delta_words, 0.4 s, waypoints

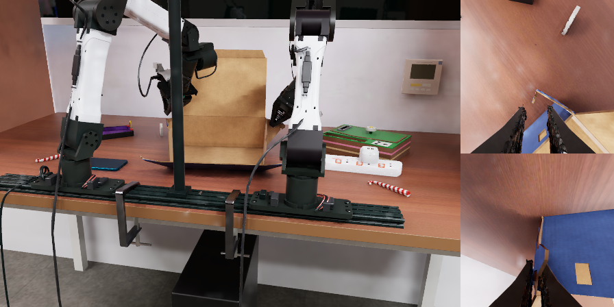R 134 279 1168, -49 84 25, -35 8 -93, 4. L -176 244 1168, -33 85 40, 76 -2 65, 19. Camera 367, 0 31 95, 100 -1 0

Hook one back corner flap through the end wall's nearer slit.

R right 2 down 1 cw 1 close 4 L right 1 up 5 near 1 cw 1 open 5
